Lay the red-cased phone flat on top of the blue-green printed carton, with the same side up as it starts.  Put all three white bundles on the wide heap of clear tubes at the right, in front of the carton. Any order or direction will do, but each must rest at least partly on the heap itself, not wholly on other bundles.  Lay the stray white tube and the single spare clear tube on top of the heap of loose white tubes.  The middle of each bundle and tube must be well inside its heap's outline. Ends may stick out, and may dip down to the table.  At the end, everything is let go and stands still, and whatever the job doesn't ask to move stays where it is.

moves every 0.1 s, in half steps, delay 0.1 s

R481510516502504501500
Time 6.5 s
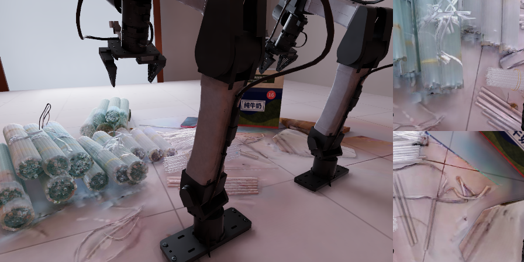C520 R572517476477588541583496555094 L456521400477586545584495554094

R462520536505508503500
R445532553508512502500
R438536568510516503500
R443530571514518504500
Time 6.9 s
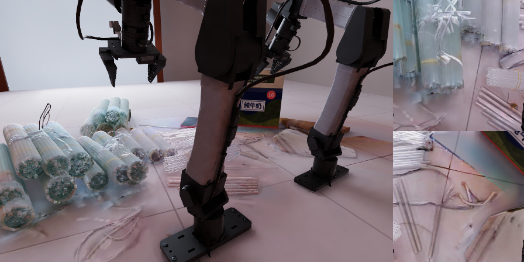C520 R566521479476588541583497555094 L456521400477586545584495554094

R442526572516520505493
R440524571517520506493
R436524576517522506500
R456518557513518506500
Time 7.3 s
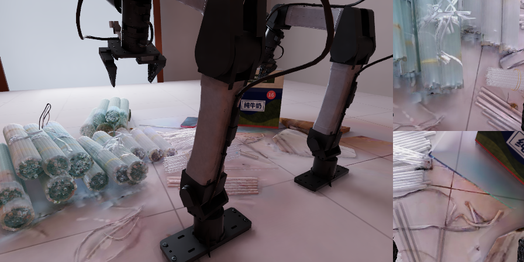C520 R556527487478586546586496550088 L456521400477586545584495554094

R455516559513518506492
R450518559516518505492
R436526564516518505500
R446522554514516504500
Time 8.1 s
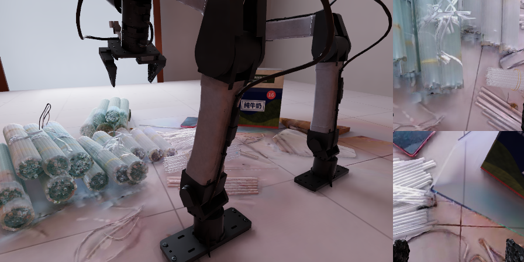C520 R540538499482583553592494540071 L456521400477586545584495554094

R444500557518518509489
R439492561522520511489
R430496565523520509494
R424508564521518508487
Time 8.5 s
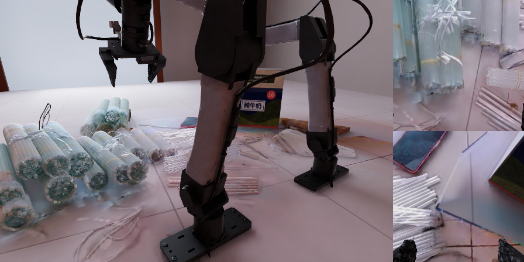C520 R531542505484580557594494534060 L456521400477586545584495554094

R427512563519520507487
R437504558518520509493
R435502557520520510487
R432506555519520507487
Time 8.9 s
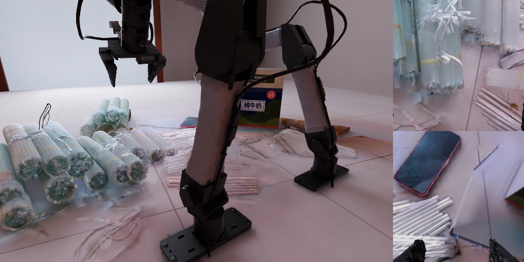C520 R520548512487577562596494528045 L456521400477586545584495554094

R440502548517518506493
R439510547517518506487
R440514545517518506487
R453504539515516507493
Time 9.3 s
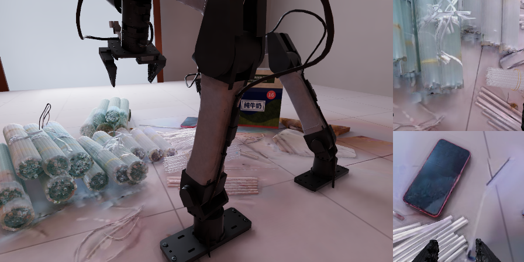C520 R511552518489574566597495523026 L456521400477586545584495554094

R449512537513516506488
R449516537514516504488
R446534540514516504490
R451562534510516499495
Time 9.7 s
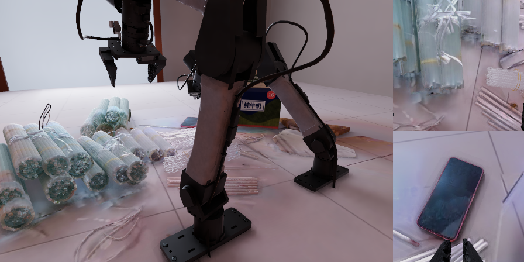C520 R502554523489570571598498518010 L456521400477586545584495554094

R466558526507514497500
R472558527507512500496
R481552524507510500500
R484546523509508501500
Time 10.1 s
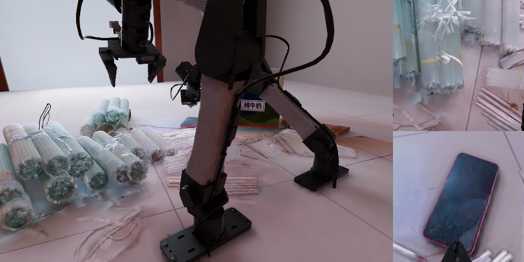C520 R496565526492570571599496514000 L456521400477586545584495554094

R481542524510508503500
R479534523510508503500
R483528520510506503500
R484522518510506503500
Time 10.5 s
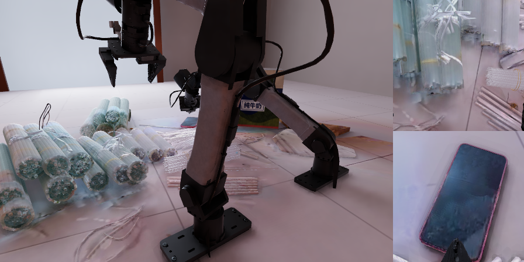C520 R494572528493570572599496513000 L456521400477586545584495554094

R489518514508506502500
R490520513507506500500
R492524514507506500500
R492522514507506500500
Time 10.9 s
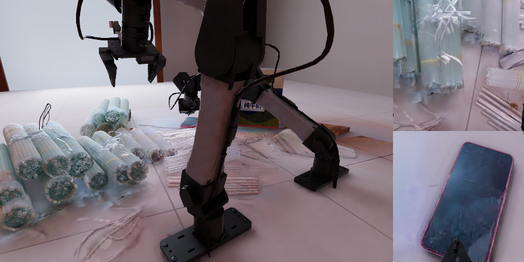C520 R493575529493569572599496513000 L456521400477586545584495554094

R490520513509506501500
R493514512508506502500
R494508510508506502500
R495506509506504501500
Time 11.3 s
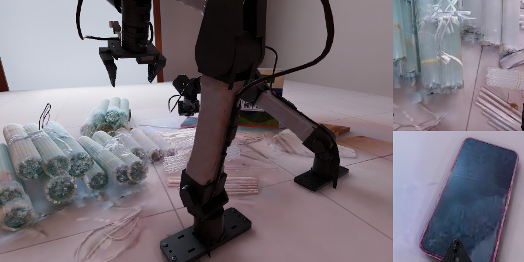C520 R492577530493569572599497513000 L456521400477586545584495554094

R496506507505504499500
R496508507505504499500
R496508507505504499500
R496508507505504499500
R498508508505504499500
R496508507505504499500
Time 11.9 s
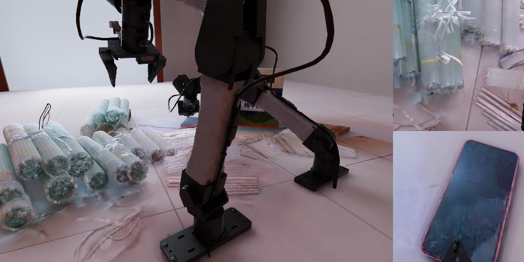C520 R492577530493568573599497513000 L456521400477586545584495554094

R497506505505504499500
R497502505504504500500
R497498505504504500500
R495498504506504501500
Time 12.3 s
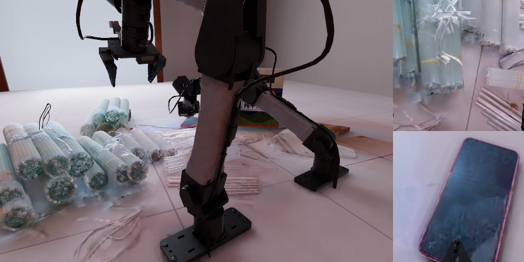C520 R492578530494568573599496512000 L456521400477586545584495554094

R497500505504504500500
R497502505
R498502503
R498504503
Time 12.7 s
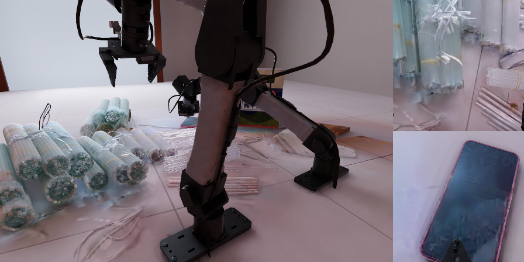C520 R492578530493568573599497512000 L456521400477586545584495554094

R499504502
R499504502
R499504502
R499504502
R499504502
R499504502
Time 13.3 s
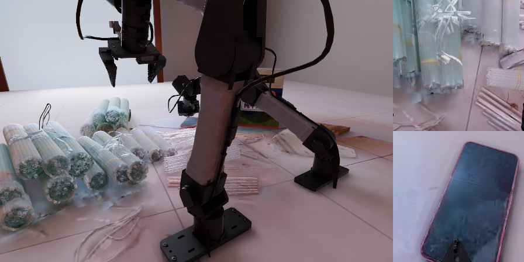C520 R492578531494567574599497512000 L456521400477586545584495554094

hold
hold
hold
hold
hold
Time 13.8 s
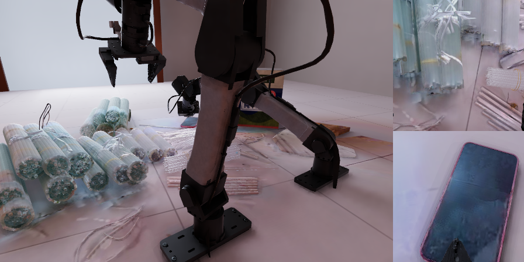C520 R492578531494567574599497511000 L456521400477586545584495554094

hold
hold
hold
hold
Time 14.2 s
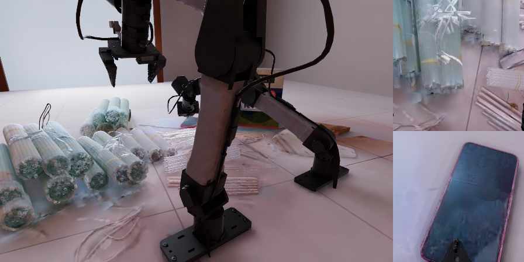C520 R491578531495567574599496510000 L456521400477586545584495554094

hold
R500518500 L517510503496514502500
R501536498 L533522508493528503500
R501552498 L547532512490542505500
R501566498 L557528514491552511500
R502564497 L559520515493556515500
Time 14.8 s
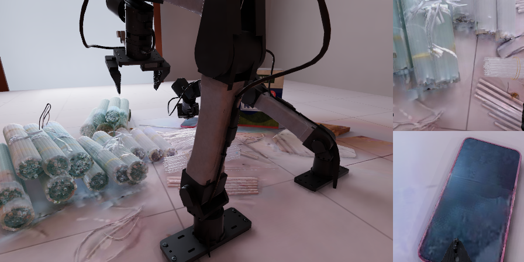C520 R492582531495567574599496510000 L460527402484589542589496545094

R502562497498500499500 L559520515495558516500
R505560491497500498500 L554520514493558515500
R506558490497500498500 L552524515493558515500
R513566487492498493500 L552524515492560514500
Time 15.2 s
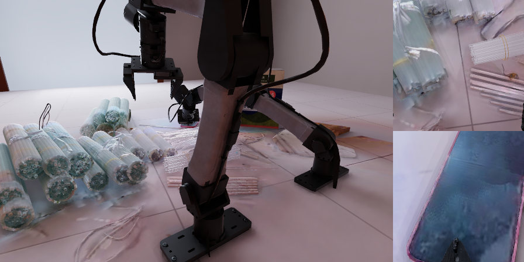C520 R492588531495566575599496510000 L470532405492591540598500519094

R517582480487498490500 L552524515492560514500
R521582477486496489500 L553524513493558515494
R521582477484496488500 L551526512492558514494
R530582478481492489500 L551526512492558514493
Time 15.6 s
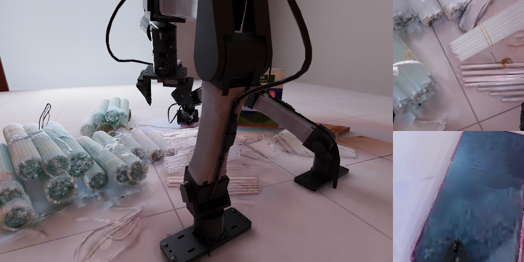C520 R491588531495563577600498508000 L478537408500594535599504490091

R539584479478488487500 L548524513492558514500
R553582483476480485500 L550528514492558514495
R564580483475474483500 L548532513490558513500
R580580488474466482500 L550536514488558512494
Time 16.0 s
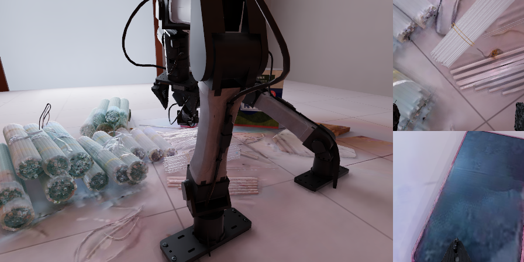C520 R491588532491560580599501510000 L487541411505595530592508462084

R594582491473464479500 L549538516487556511495
R604582495474460477500 L549540516487556511492
R608582495474458477500 L549538516487556511494
R608582491474458477500 L549538516487558511491
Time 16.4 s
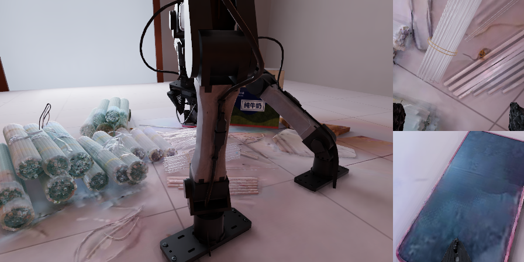C520 R498588534478560577597502525000 L496547414508597523578508437075

R606582487474458477500 L551538517485558510493
R600582481474466477500 L550540514485558510489
R599580476476474478500 L550540514485558510492
R583580471476484478500 L550538514485558510487
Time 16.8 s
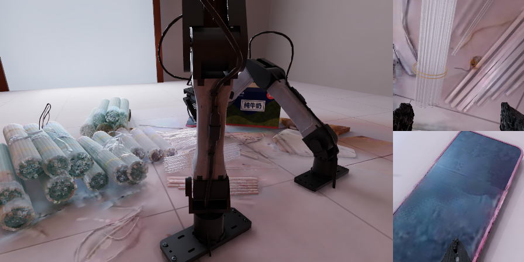C520 R507588538467560573592501540000 L505553418509599513557506418063

R570578465474490477500 L552536515485558510490
R557562464474492477500 L550536518487558511484
R552548464475494480500 L549530523488558509488
R547520465475494480500 L540542522490550508485
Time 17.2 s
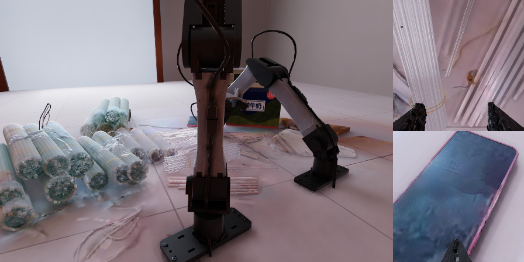C520 R510588539465559573590500543000 L515560421508600502532500405044

R543492468476496481500 L534556521494544506491
R536474471479496485500 L527562514494536506495
R525446478484496488500 L517574503494526506500
R517418484491496492500 L512578500495518504500
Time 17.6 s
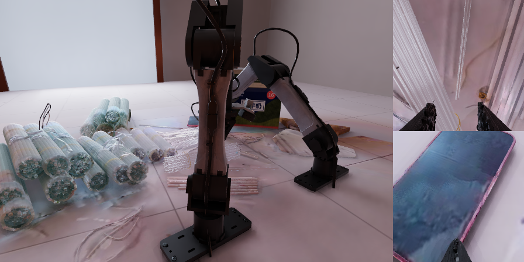C520 R512588537469566568590498544000 L521569425505600498513498401032

R507392492497496498500 L507580497496514502500
R499360502505496503514 L506568501497512501500
R491340506510498506507 L506556501499510502500
R493344508510498506500 L506544501499508502500
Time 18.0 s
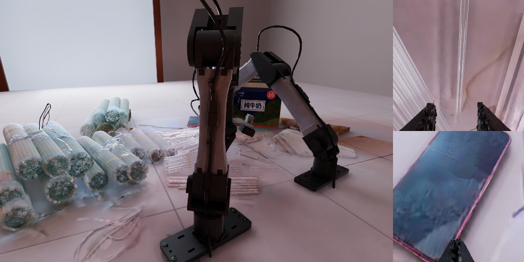C520 R512582536471571565590497544006 L521580425504600497509496400032

R498372515509508505520 L505528496499508502500
R499400521507518504525 L504518493496508502500
R501440529505526503540 L503510490495508501500
R500484535502532501530 L503508488493506503500
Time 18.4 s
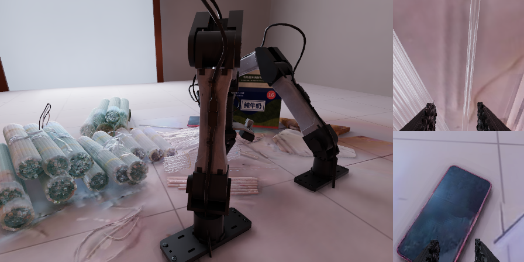C520 R510563541473565571592497538035 L522584426505600499509499400032

R503544534495532497538 L502510485492506502500
R508580533490532494524 L502510485492506502500
R511582525490524494523 L503510483492506502500
R506560520494518499512 L503510483491506504500
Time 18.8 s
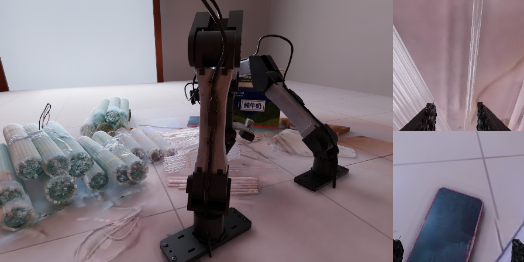C520 R508567547484564575597497524082 L522584426505600500509500400032

R504536516497512501506 L501510482491506504500
R500518516501510503500 L501510482491506504500
R497514512501506503500 L501508482492506502500
R500516507 L501508482492506502500
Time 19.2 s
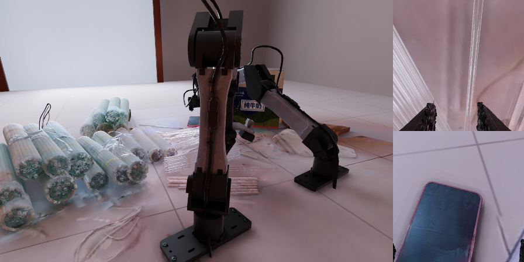C520 R507575550489565575598497517091 L522584426505600500508500400032

R501520503 L501508482492506502500
R498518503 L501508482492506502500
R497516505 L501508482492506502500
R496514507 L503508483492506502500
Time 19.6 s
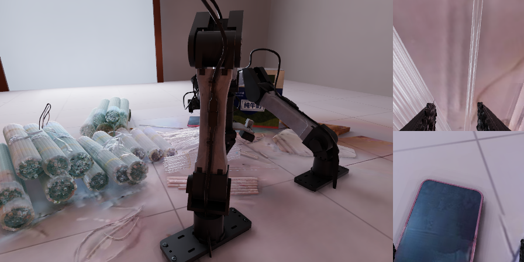C520 R507578551490566575599496516091 L522584426504600500508500400032

R499512506 L502506485492504502500
R499504506 L499506486492502502500
R500498504 L498504487492502502500
R498494503 L498502487495502501500
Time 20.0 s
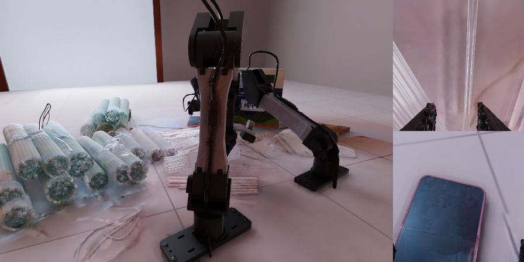C520 R507580551491566574599496516091 L522585426504600499506498400032

R500494504 L497500489495500501500
R500494504 L497500489
R500494504 L497500489
R501496503 L497500489
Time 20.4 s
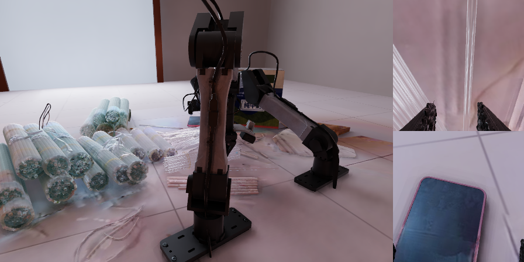C520 R507580551490566575599496516091 L522585426504600498506498400032

L497500489
L497500489
L497500489
L499500490
L500500493
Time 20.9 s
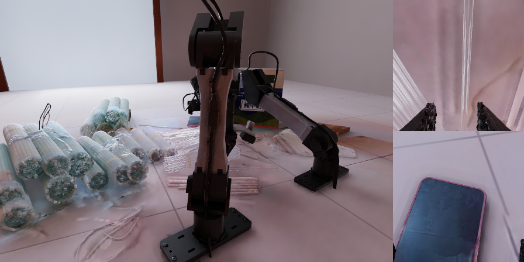C520 R507580551490566575599496516091 L522585425504600497506497400032

L500500496
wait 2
L499506497
L499512497
L499512497
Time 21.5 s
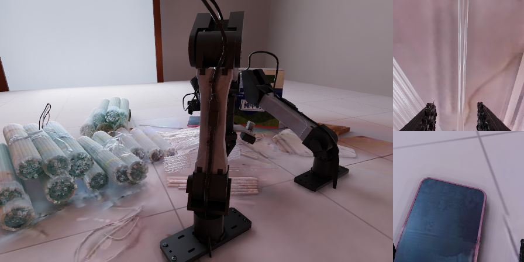C520 R507580551490566575599496516091 L522585424504600496506496400032

L502514501
L501516505
L502516508
L503518514
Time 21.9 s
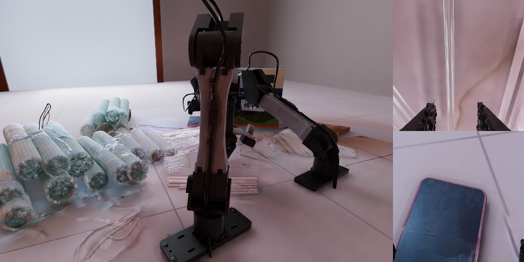C520 R507580552490566575599496516091 L522587422503600493506493400032

L504518516505498499500
R498496499 L504516516507498500500
R498496499 L503518514507498500500
R500496500 L503518514508498498500
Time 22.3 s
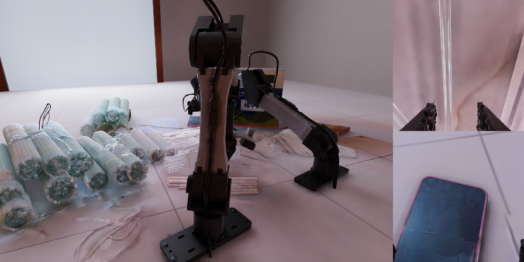C520 R507580551490566575599497516091 L522590421503600493506493400032

R499494502 L504516516508498498500
R499494502 L503516518508498498500
R499492502 L505518519508498498500
R499494502 L503516518505498499500
